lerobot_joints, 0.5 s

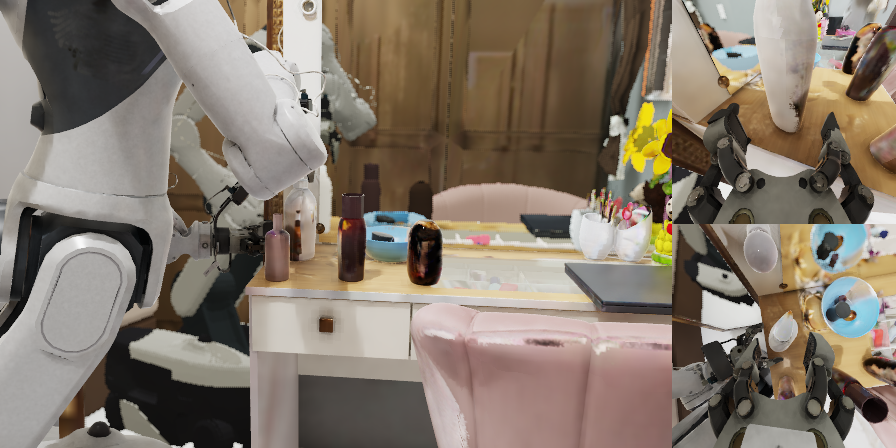R joints -49 -76 22 -112 -62 24 68, 336 132 186, 42 54 -73, 79 -62 0, 63. L joints 97 -63 -38 -80 53 31 50, 308 151 41, 99 -16 -3, -16 -99 0, 100. Camera -98 -1087 345, 38 90 -20, 92 -39 1
{"right_j1.pos": -49.0, "right_j2.pos": -76.0, "right_j3.pos": 21.6, "right_j4.pos": -111.6, "right_j5.pos": -62.5, "right_j6.pos": 24.4, "right_j7.pos": 68.3, "right_grip.pos": 52, "left_j1.pos": 97.2, "left_j2.pos": -63.4, "left_j3.pos": -38.5, "left_j4.pos": -79.6, "left_j5.pos": 53.3, "left_j6.pos": 31.0, "left_j7.pos": 49.6, "left_grip.pos": 83}

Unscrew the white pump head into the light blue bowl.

{"right_j1.pos": -48.1, "right_j2.pos": -78.3, "right_j3.pos": 20.0, "right_j4.pos": -105.8, "right_j5.pos": -61.4, "right_j6.pos": 24.0, "right_j7.pos": 64.8, "right_grip.pos": 36, "left_j1.pos": 91.1, "left_j2.pos": -66.1, "left_j3.pos": -38.7, "left_j4.pos": -75.7, "left_j5.pos": 53.2, "left_j6.pos": 29.2, "left_j7.pos": 46.6, "left_grip.pos": 60}
